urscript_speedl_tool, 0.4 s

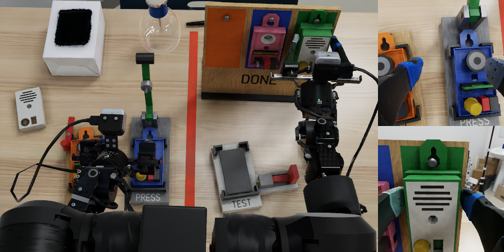R 239 805 560, 5 -11 99, 100 -1 -5, 60. L -124 932 395, 13 73 68, 99 -9 -9, 72. Camera 1012, 0 91 42, 100 0 0

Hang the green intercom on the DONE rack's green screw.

speedl(in_tool([-0.018, 0.000, -0.005, 0.01, 0.02, 0.02]), a=5) # right
rq_move(202) # right
speedl(in_tool([0.000, 0.000, 0.000, 0.00, 0.00, 0.00]), a=5) # left
rq_move(53) # left
